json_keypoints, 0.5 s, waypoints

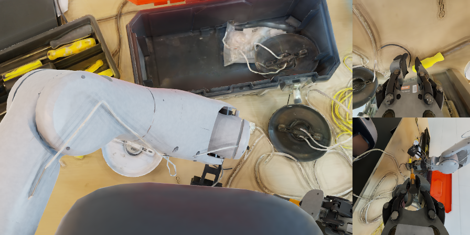R 186 -239 183, 14 89 -44, 38 36 85, 13. L 298 -55 18, 0 0 -100, 15 99 0, 16. Camera 189 5 1027, 17 2 -99, 11 -99 0
{"right": {"points": [169.4, -345.4, 234.9, 179.7, -244.6, 168.5, 192.4, -232.8, 196.6]}, "left": {"points": [298.0, -55.2, 138.1, 300.8, -37.7, 18.1, 295.4, -73.2, 18.1]}}

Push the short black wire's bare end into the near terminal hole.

{"right": {"points": [169.2, -345.5, 234.8, 182.2, -242.3, 174.0, 189.8, -235.2, 191.0]}, "left": {"points": [296.7, -56.8, 129.6, 299.2, -39.9, 9.5, 293.6, -74.7, 9.7]}}
